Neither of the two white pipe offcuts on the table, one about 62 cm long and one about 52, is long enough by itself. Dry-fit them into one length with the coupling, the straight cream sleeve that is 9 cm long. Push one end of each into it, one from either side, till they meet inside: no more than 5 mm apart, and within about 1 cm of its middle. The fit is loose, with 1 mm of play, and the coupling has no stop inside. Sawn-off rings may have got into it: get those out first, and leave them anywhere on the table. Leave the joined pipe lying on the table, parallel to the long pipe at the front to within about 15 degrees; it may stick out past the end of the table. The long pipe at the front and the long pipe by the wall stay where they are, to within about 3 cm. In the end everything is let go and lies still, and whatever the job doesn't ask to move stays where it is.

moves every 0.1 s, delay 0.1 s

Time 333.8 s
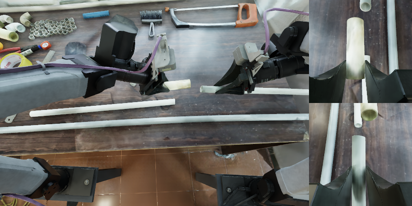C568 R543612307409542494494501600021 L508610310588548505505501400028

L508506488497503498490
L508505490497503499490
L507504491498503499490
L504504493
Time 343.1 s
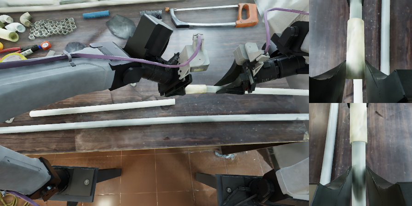C568 R544612307409542495495501600021 L520609307579561502505496400028

L505501501502500505490
L506502501501500505490
L506502500501500505490
L508503501501500504490
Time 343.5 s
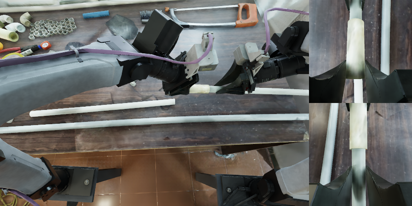C568 R544612307409542495494501600021 L523609307577564501504497400028

L508503501501499503490
L505503500
L504503500
L504504500
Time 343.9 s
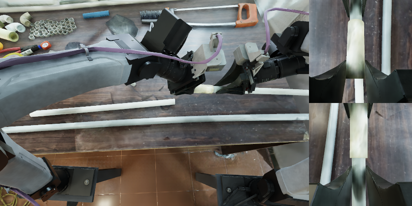C568 R544612307409542495494501600021 L526609307576565502504498400028

L505504500
L505504500
L506504500
L504504499
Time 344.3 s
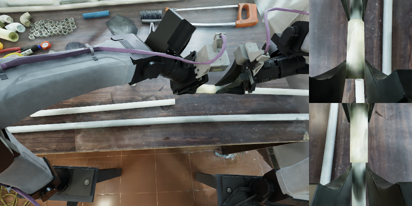C568 R544612308409542495495501600021 L528609308576565502503499400028

L502503499
L500503499
L500503499
L500503499
L499503499
L499503499
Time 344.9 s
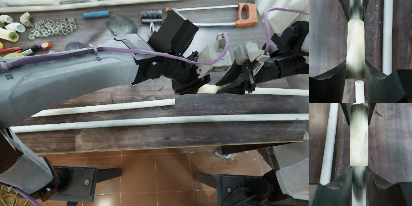C568 R544612308409542495495500600021 L529610308575566502504499400028

L499503499
L499503499
L499503499
L499502500
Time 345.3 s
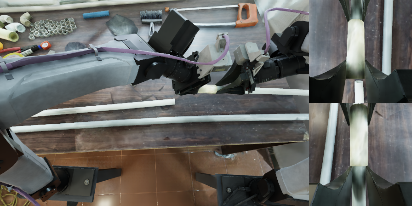C568 R544612308409542495495501600021 L529610307575566502504499400028

L499503500
L499502500
L499502500
L499502500
L499502500
L499502500
L499502500
hold
L499502500
L499502500
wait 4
L499502500500500501521
L499502500500500501521
L500501500500500501518
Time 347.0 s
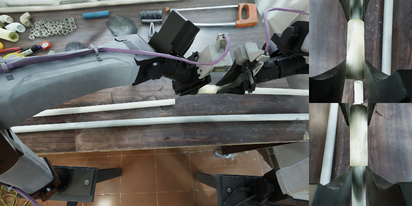C568 R544612308409542495495500600021 L529610307575566502504498400038

L498497504
L498495506
L498495506
L499495504
L488491502
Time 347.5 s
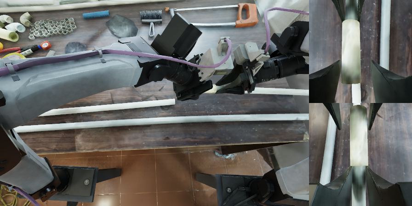C568 R543612308409541495495500600021 L529611306574567501504497400047

L476487501
L465487499
L458488495501500497500
L458501489501501496500
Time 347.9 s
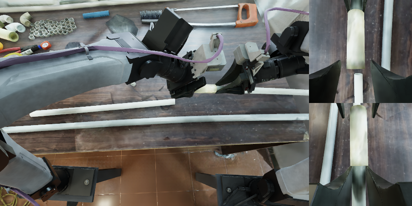C568 R543612308409541495495500600021 L523609307574567503506498400047

L459513486500501496500
L462520484500501497500
L466519485499501497500
L472514486500501497500
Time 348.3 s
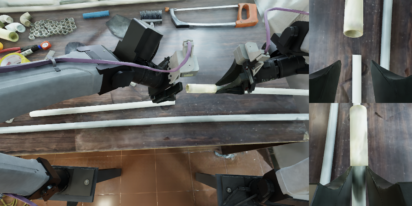C568 R543612308409541495495500600021 L511612305576565505508498400047

L481507489500502497500
L485506489500502498500
L486505491500502497500
L484507491
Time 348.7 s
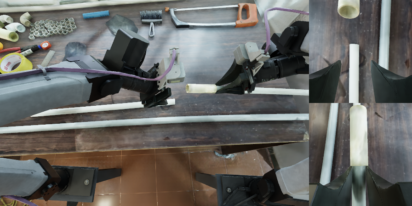C568 R543612308409541495495500600021 L505615303577563505508498400047

L485506491
L487505491
L488504491501501498500
L488505492
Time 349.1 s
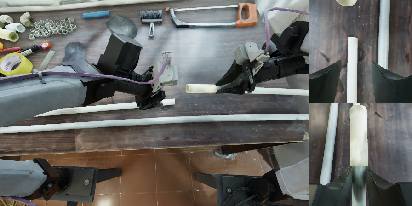C568 R543612308409541495495500600021 L502617303578563504508497400047

L487505491
L490505492
L493503493
L494501494
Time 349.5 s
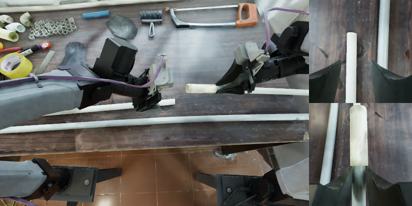C568 R543612308409541495495500600021 L500618302578562505508498400047

L494501494
L494501494
L496501495
L498501497
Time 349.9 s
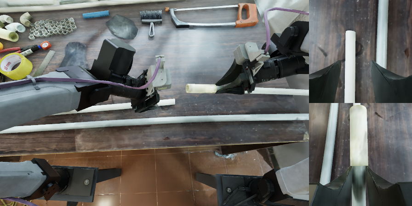C568 R543612308409541495495500600021 L499618301579562505507498400047

hold
hold
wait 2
L503509507
L506516512
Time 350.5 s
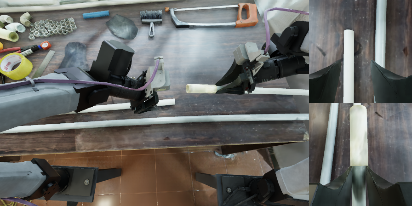C568 R544612307409542495494500600021 L499618301579561505507499400047

L505521512
L503525508497500502500
L504521506
L503519504
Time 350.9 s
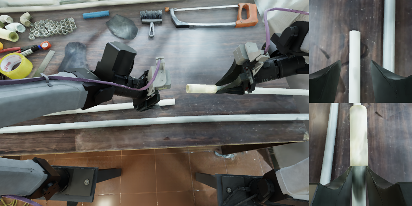C568 R544612307409542495494500600021 L500622304580560506507500400047

L501521500497500502500
L499519498497500502500
L498519498497500502500
L499519498497500502500
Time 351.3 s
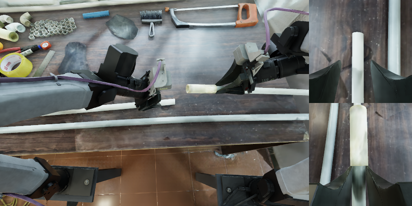C568 R544612307409542495494500600021 L501625305581559506507501400047

L499521498496500503500
L498522497496500503500
L498518497497500502500
L498515497497500502500
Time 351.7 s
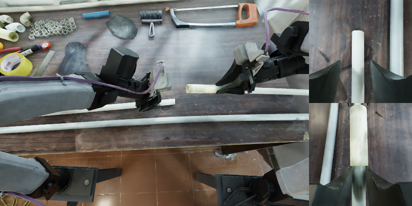C568 R544612307409542495494500600021 L501628305581559506507500400047

L498513497497500502500
L499512498497500502500
L498512498497499502500
L498512498497499503500
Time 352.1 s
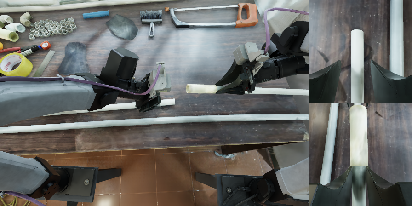C568 R544612307409542495494500600021 L501628305581559506507500400047

L498509498497499502500
L499505499
L500503500
hold
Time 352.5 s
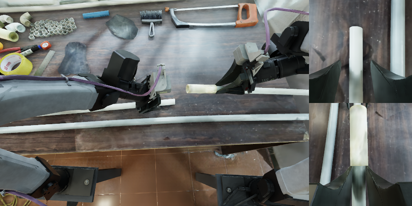C568 R544612307409542495494500600021 L501631304580560505507499400047

hold
hold
hold
L500499500500500500460
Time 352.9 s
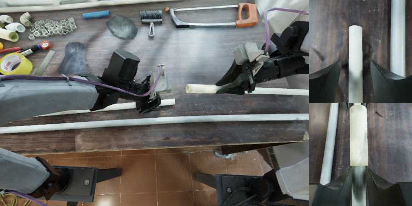C568 R544612307409542495494500600021 L501631304580560504507498400047

L500499501500500500460
L500499501500500500470
L500499501500500500480
L500499501500500500480
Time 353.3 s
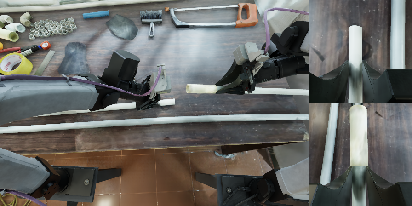C568 R544612307409542495494500600021 L501631304580560504507498400021

L500499501500500500480
L500496501501500499490
L500493501501500497490
L501481501
L500468500
L503454501502501496490
L509442507505501492490
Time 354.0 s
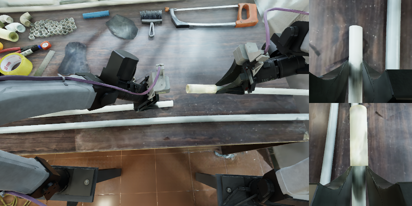C568 R544612307409542495494500600021 L499630302578563502507494400021

L514436510507502489490
L515437508506503489490
L515452505505503491490
L515464505504502492490
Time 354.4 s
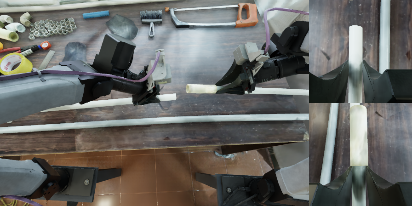C568 R544612307409542495494500600021 L501617304581559502506495400021

L514474503503502494490
L514477502503502495490
L515479502503502495490
L514482501503502495490
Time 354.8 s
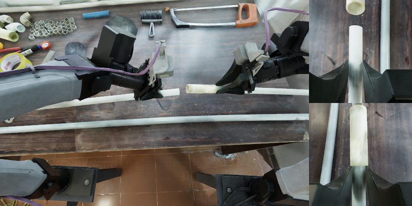C568 R544612307409542495494500600021 L503613305582557503507496400021

L512485500503502496490
L510486501503501496490
L509486501503501496490
L509486502503502496490
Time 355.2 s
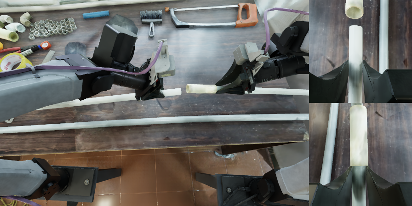C568 R544612307409542495494500600021 L504612305583556503506495400021

L509487502503502497490
L508488501503502497490
L505492500502501498490
L502496499
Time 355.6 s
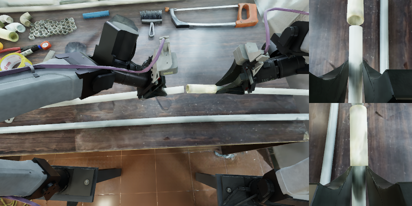C568 R544612307409542495494500600021 L506609306584554503505497400021

L501496500
L500497500
L500497500
L500497500
L500497500
L500497500
L500497500
L500497500
L500498500
hold
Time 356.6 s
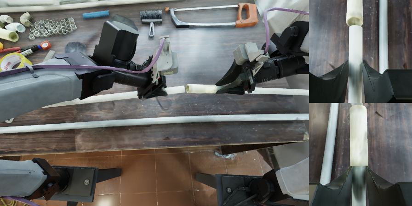C568 R544612307409542495494500600021 L506609305584554503505498400021

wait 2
L501499501
L502499501500500502490
L505499501
L506501501
L505506502
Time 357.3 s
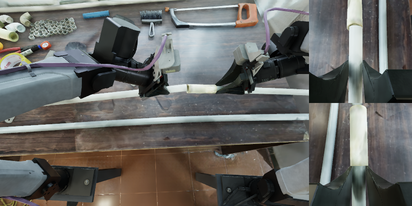C568 R544612307409542495494500600021 L507606305585553503504499400021

L503511502499499503490
L501513502498498504490
L500515502498498504490
L500514502498498504490
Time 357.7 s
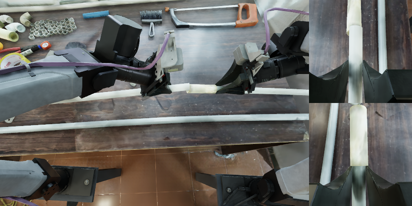C568 R544612307409542495494500600021 L509604305585552503504500400021

L500514502498499504490
L500514502498499504490
L500514502498499504490
L499513501499499503490
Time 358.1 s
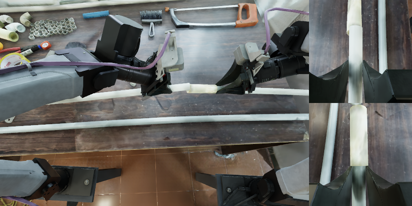C568 R544612308409542495495501600021 L509605306585553503504499400021

L499509501
L499505501
L499504500
L499502500
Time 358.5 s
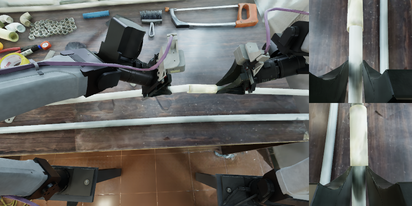C568 R544612308409542495495501600021 L509608306584555503505498400021

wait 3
L499502499
L499502499
L499502499
L499502499
L499502499
L499502499
L499501499
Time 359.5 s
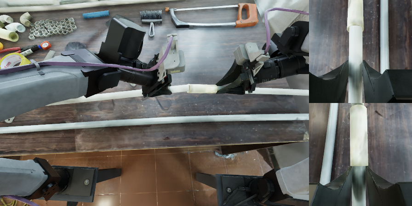C568 R544612308409542495495501600021 L509608306584555503505499400021

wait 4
L500502499
L502504500
L503506500
L503508500
L504509500
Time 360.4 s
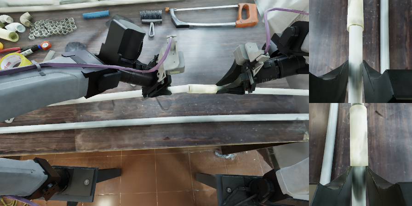C568 R544613307409542495495501600021 L509609306584554503505499400021

L505509499
L505506499
L504504499
L503500499498500504490
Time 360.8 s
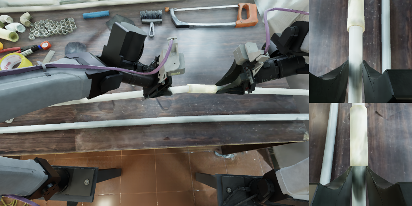C568 R544612307409542495494500600021 L510610306584554504505499400021

L503496499498500506490
L504495500499500505490
R502499501 L505496502
R502499501 L505497502
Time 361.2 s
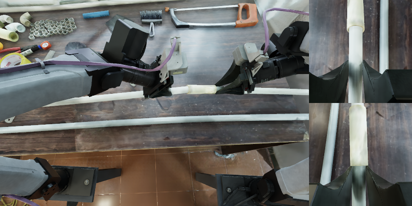C568 R543613307409542494494501600021 L510610306582557503505497400021

R502499501 L505497502
L504497502
L504497502
L504497502
L504497502
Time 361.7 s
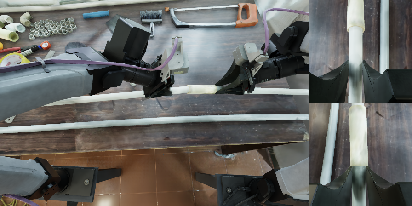C568 R543613307409542494494501600021 L510610306581558503505497400021

L503497501
L502498500
L501498500
L501498500
L501498500
L501498500
L501498500
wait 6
R500509501500500497490 L500510500500500500490
R500518501501500493490 L500522500500500501490
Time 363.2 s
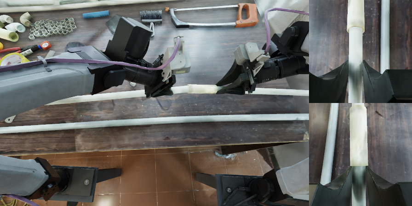C568 R544612307409542495495501600021 L510609306581559503505498400021

R500522499500500492490 L499528499
R499524491495499491490 L498530493497501502490
R498522488494499491490 L498528490497502502490
R498523489495500491490 L498528490497502502490
